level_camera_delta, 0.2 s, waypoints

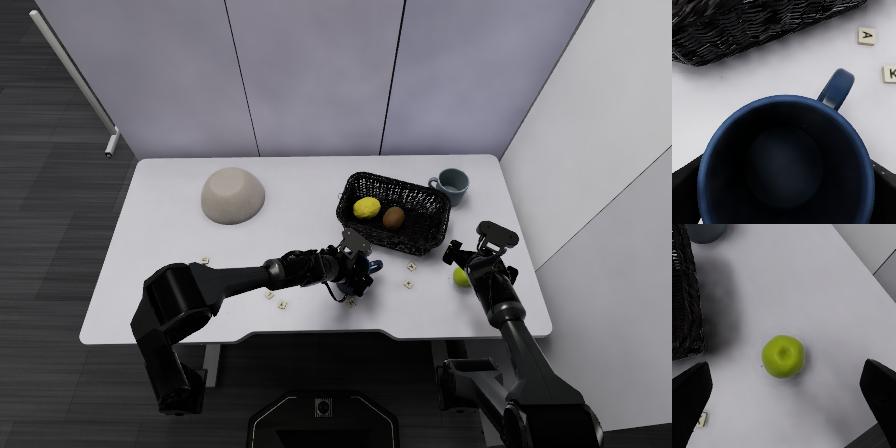R 330 779 384, 31 80 52, 86 0 -51, 99. L 46 873 408, 36 85 39, 73 1 -68, 87. Camera 946, 0 85 53, 100 0 0

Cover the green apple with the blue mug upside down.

R470480513498507529501 L496459503493494496459
